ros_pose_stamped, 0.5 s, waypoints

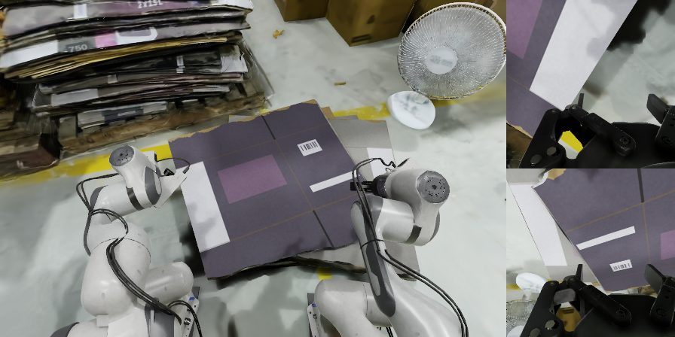R 347 -367 393, 47 -1 -88, 0 100 -1, 88. L 352 355 255, 16 -5 -99, -81 56 -16, 87. Camera -96 4 1191, 53 2 -85, 5 -100 1
right_pose: {position: {x: 0.3471, y: -0.3674, z: 0.3929}, orientation: {x: 0.000, y: 0.971, z: -0.004, w: 0.240}}
right_gripper: {position: 0.0876}
left_pose: {position: {x: 0.3524, y: 0.3555, z: 0.2552}, orientation: {x: -0.466, y: 0.881, z: -0.062, w: 0.059}}
left_gripper: {position: 0.0873}

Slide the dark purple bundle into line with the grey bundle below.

left_pose: {position: {x: 0.3581, y: 0.3449, z: 0.1682}, orientation: {x: -0.752, y: 0.651, z: -0.078, w: -0.073}}
